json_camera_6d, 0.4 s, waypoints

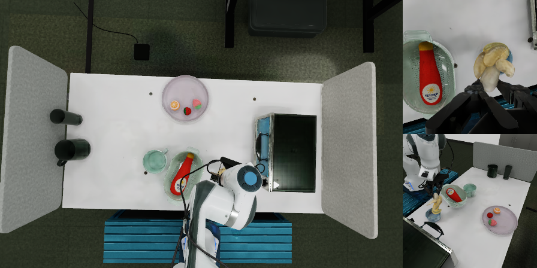R 92 223 861, -7 26 96, 94 33 -2, 29. Camera 1065, 3 -4 -100
{"arm": {"position": [0.092, 0.223, 0.861], "rotation": [0.323, -0.909, 0.265, 0.944, 0.329, -0.024], "gripper": 0.029}}

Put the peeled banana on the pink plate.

{"arm": {"position": [0.004, 0.072, 0.869], "rotation": [0.422, -0.904, 0.066, 0.905, 0.417, -0.079], "gripper": 0.000}}
